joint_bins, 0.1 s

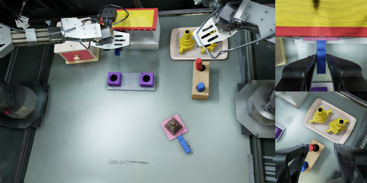R joints -31 -35 36 -13 67 35, 165 -267 222, 37 22 -90, 49 -87 -1, 44. L joints 23 20 7 22 55 -77, 232 71 67, 35 -3 -94, -5 -100 2, 18. Camera -241 -192 854, 33 20 -92, 7 -98 -18

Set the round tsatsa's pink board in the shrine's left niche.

128 128 128 128 128 128 175 128 128 128 128 128 128 14
